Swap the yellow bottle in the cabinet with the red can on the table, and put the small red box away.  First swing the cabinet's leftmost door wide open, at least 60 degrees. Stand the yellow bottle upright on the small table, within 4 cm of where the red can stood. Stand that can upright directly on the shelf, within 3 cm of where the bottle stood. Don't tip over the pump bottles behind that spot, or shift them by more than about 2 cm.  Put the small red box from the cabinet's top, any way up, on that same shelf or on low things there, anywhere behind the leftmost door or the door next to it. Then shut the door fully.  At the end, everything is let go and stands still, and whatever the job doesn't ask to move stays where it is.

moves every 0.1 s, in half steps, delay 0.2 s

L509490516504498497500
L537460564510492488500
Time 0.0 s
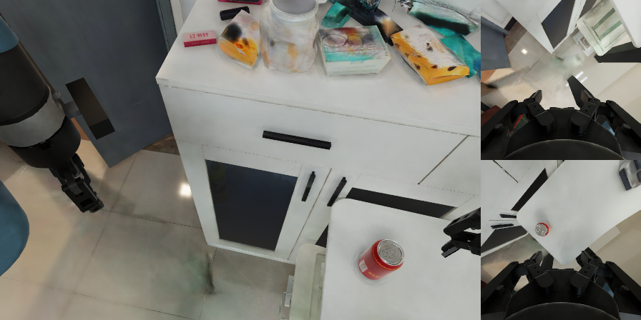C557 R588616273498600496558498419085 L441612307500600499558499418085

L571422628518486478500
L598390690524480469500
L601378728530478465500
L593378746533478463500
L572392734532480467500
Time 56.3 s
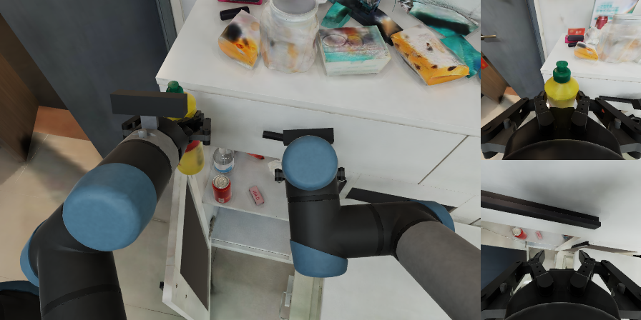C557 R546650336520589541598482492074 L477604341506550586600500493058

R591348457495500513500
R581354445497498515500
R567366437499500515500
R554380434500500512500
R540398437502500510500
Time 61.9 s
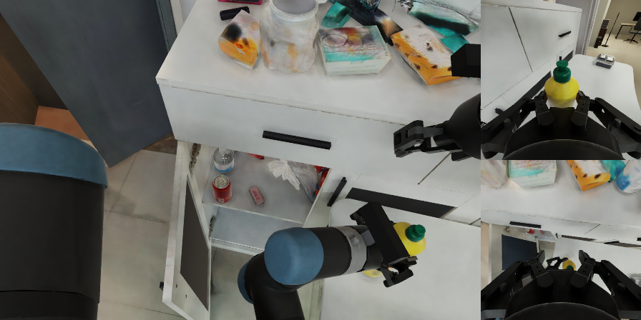C557 R574596314503593537600500492074 L583645296583550524527500404061

L489500496498500500509
L476498495500500500509
L468494492500500500509
L472490491
L474492491
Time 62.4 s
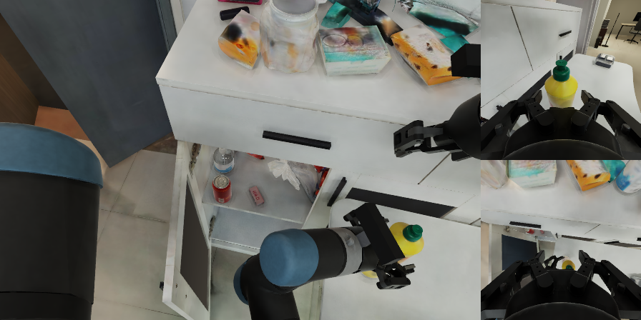C557 R574596314503593537600500492074 L580645296583550523527500404085

L476492493
L476492493
L480492494
L487494497
L487488497
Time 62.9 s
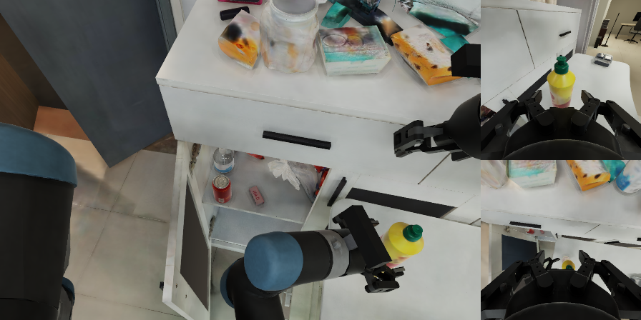C557 R574596314503593537600500492074 L575644294583550523527500404085

L483480495
L476472493
L476472495
L478474492
L485484497
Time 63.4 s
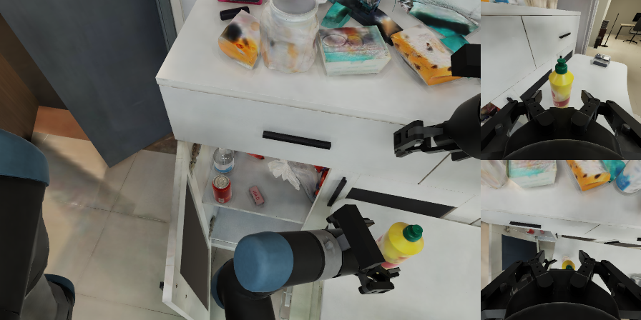C557 R574596314503593537600500492074 L571640293583550523527500404085

L493492497
hold
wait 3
L491500508500500502500
L473504528504502507500
L442510559507502517500
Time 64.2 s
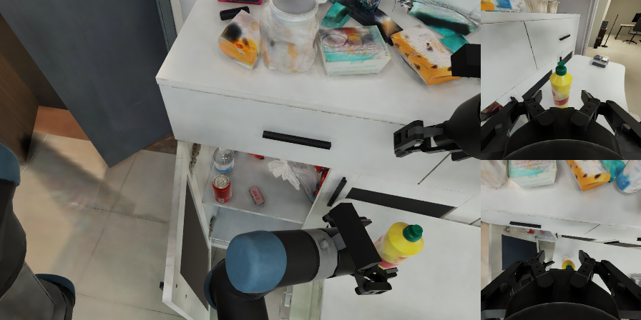C557 R574596314503593537600500492074 L569638292583550523527500404085

L407516586511504524500
L372520603512504530500
L341524610509506535500
L313526605506508538500
L288526592501510536500
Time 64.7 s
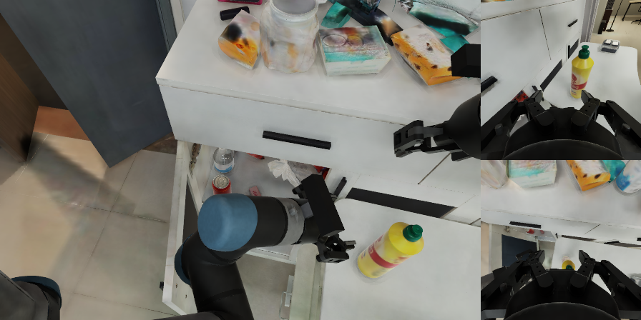C557 R574596314503593537600500492074 L551641308575561525524510403085

L273524570499512533500
L268522545493512528500
L271518518488514523500
L282514493485512515500
L303510473486510509500
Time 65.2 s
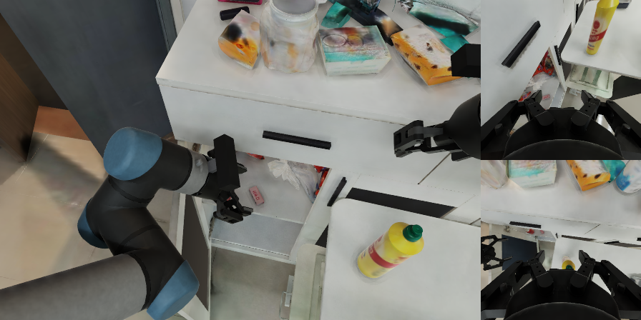C557 R574596314503593537600500492074 L503646324558579519512514402085

L330506459486508503500
L359502451488506500500
L390500453489506496500
L421500461493504495500
L452500475
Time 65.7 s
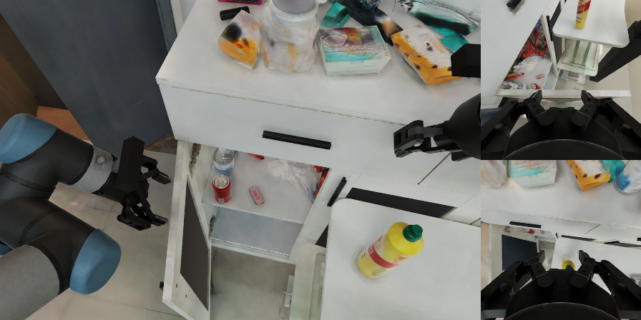C557 R574596314503593537600500492074 L463648317555583506505504400085

L479500488
L493500497
hold
hold
hold
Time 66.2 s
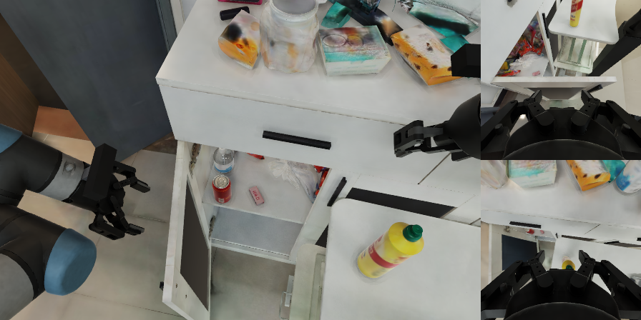C557 R574596314503593537600500492074 L455648313557582503503501400085

hold
L502512500500500500460
L502524500500500500460
L504534499500500500460
L504536499498500500460
L504536499498500500460
L504536499500500500460
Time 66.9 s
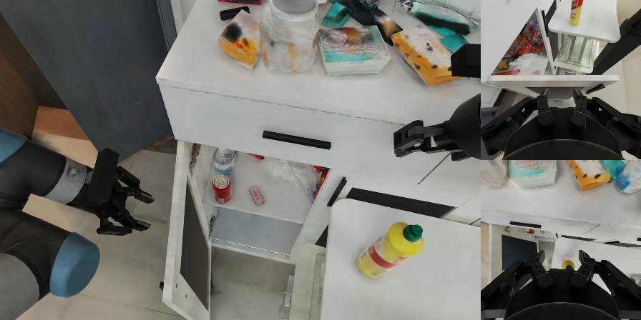C557 R574596314503593537600500492074 L455652313557582503503501400046

L504534499500500500474
L504528499500500500490
L510524500
L516524499
L522528500
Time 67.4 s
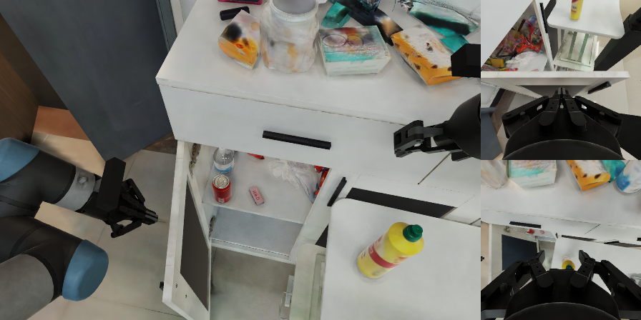C557 R574596314503593537600500492074 L456659313557582503503501400001

L522528500
L520526500
L524518499500496500499
L529512500500494500499
L535506501500488500499
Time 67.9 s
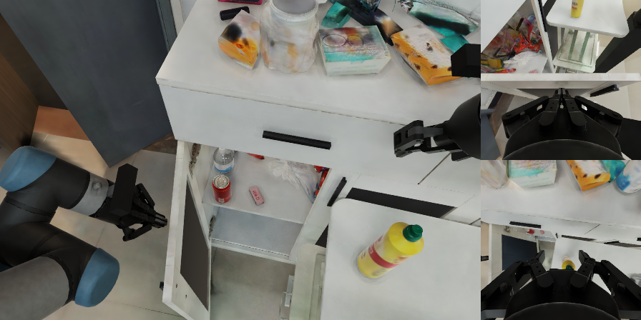C557 R574596314503593537600500492074 L460664313557582503504501400001

L535504501498486500499
L535502499498482500499
L535502499500484500499
L533502500500484500499
L533502503500484500499
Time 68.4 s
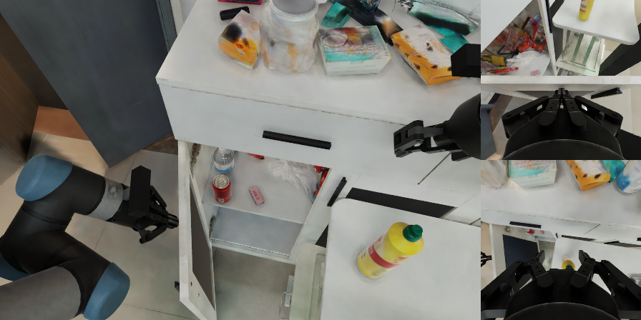C557 R574596314503593537600500492074 L467665314556582508514501401001

L533502503500482500499
L536502505500482500499
L536502505500482500499
L534502505500484500499
L532500508500484500499
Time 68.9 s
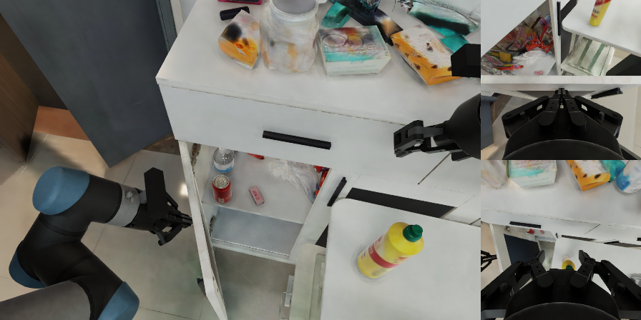C557 R574596314503593537600500492074 L475665314555582516527501404001

L532500508500484500499
L535500509500482500499
L535500509500482500499
L533502510500484500499
L533500512500484500499
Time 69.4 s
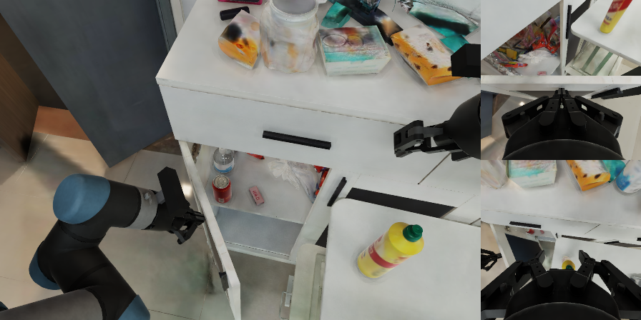C557 R574596314503593537600500492074 L482665316552582523540501408001

L533500514500484500499
L534498516500482500499
L534498516500482498499
L534498516500482498499
L532498518500484498499
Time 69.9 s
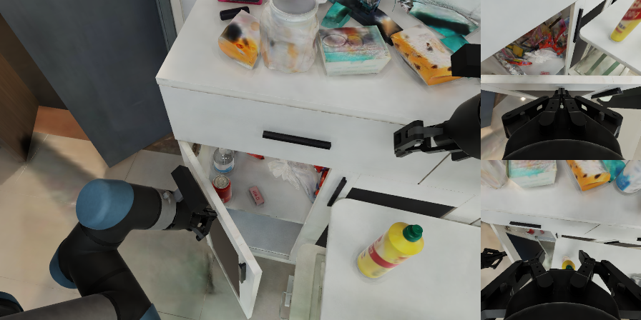C557 R574596314503593537600500492074 L488665319548582530551501414001

L532498518502484500499
L533498520502484500499
L532498518502482500499
L533498520500482500499
L531498520500482500499
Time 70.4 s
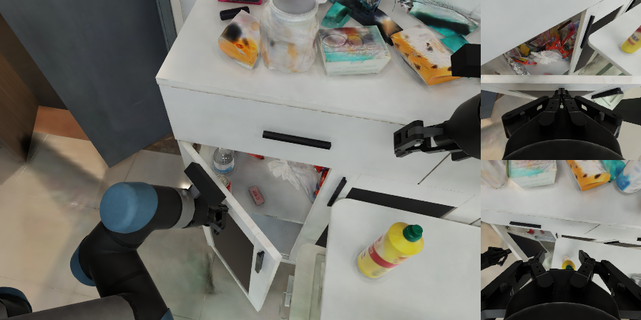C557 R574596314503593537600500492074 L495665323544582536562501422001

L531500522500484500499
L529500521500484500499
L529500521500482500499
L527498521500482500499
L527498523500482498499
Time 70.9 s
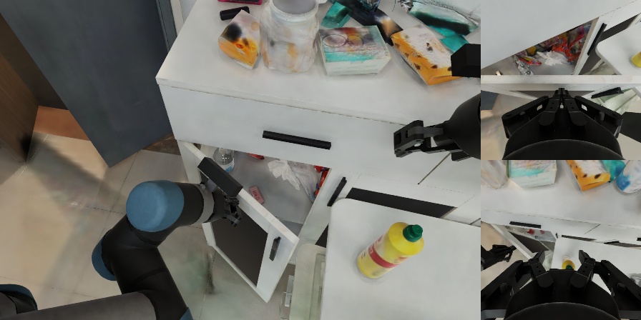C557 R574596314503593537600500492074 L501665327539582541572501431001

L526500525500484498499
L526500525500484500499
L526500525502484500499
L526498525502482500499
L524498526500482500499
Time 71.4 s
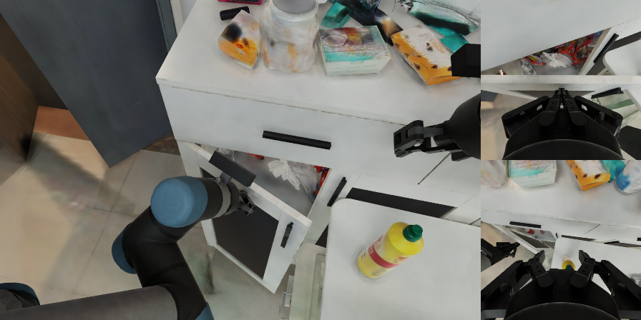C557 R574596314503593537600500492074 L506665332534582546581500441001

L524498528500482500499
L522500528500484500499
L522500528502484500499
L522500526500484500499
L520500529500482500499
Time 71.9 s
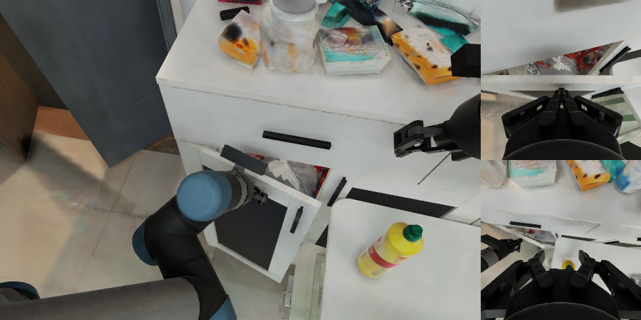C557 R574596314503593537600500492074 L510665338527582550588500452001

L520500529500482500499
L519500531500482500499
L519500531500482500499
L518500529500484500499
L516500529500484500499
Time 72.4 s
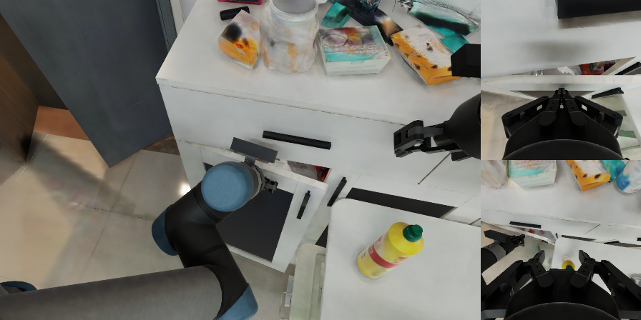C557 R574596314503593537600500492074 L514665345520582554594500465001

L514500528500484500499
L509500525500486498499
L508500519502490500499
L505500513502494500499
L504500511
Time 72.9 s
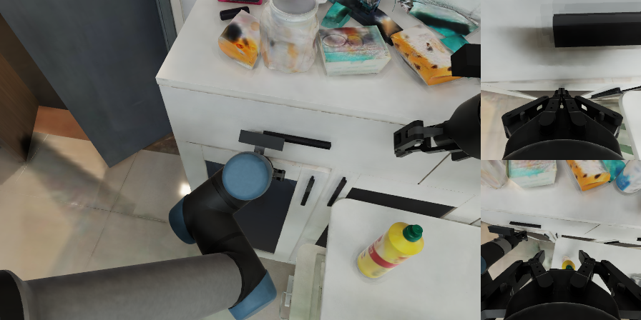C557 R574596314503593537600500492074 L517665350514582555597500476001

L503500505
L503500504500498500499
hold
hold
L498494492
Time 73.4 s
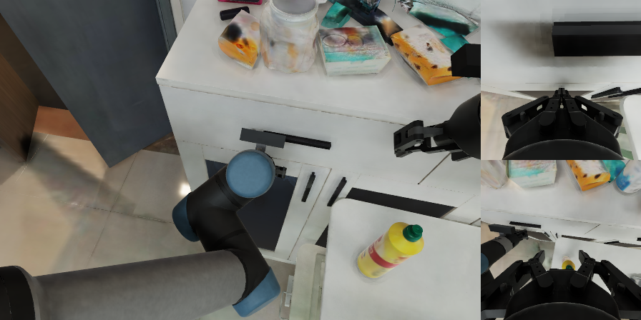C557 R574596314503593537600500492074 L517665352512582556598500478001

L496488480
L494482473
L494482473
L495478476500498500540
L495476476500498500540
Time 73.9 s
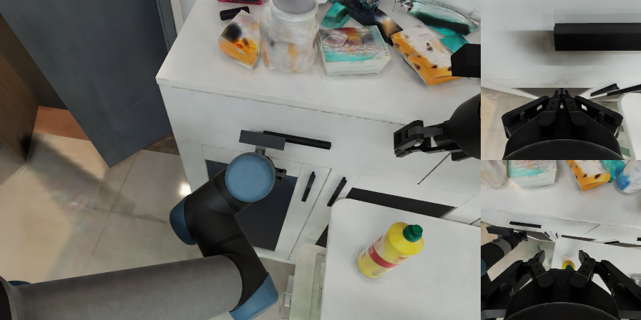C557 R574596314503593537600500492074 L517663349512582556598500478001

L496472478500500500540
L495472476500500500540
L496472478500500500540
L495472476500500500540
L494474479500500500530
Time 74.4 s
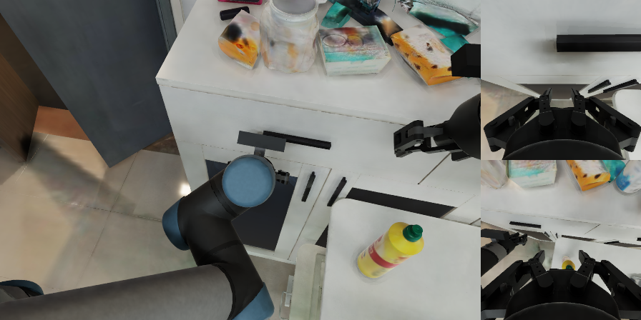C557 R574596314503593537600500492074 L516657344512582556598500479049

L495482485500500500516
L496492493
hold
hold
hold
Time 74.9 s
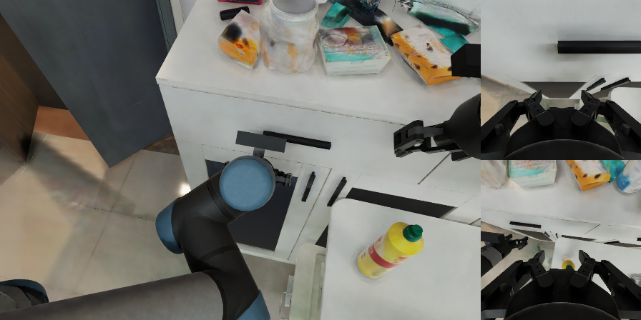C557 R574596314503593537600500492074 L515654341512582556598500479085

hold
hold
hold
hold
hold
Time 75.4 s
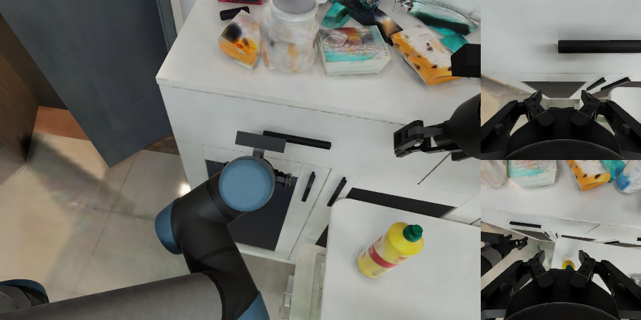C557 R574596314503593537600500492074 L515653341512582556598500479085

hold
hold
hold
hold
hold
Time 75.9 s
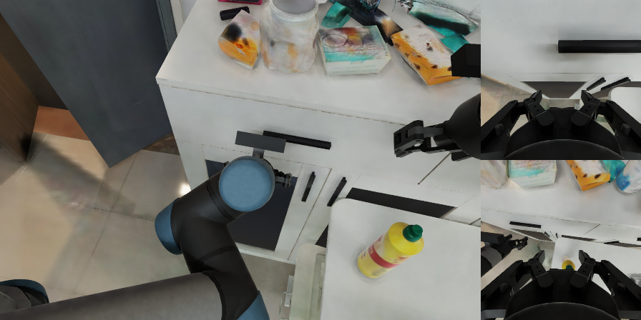C557 R574596314503593537600500492074 L515653341512582556598500479085

done
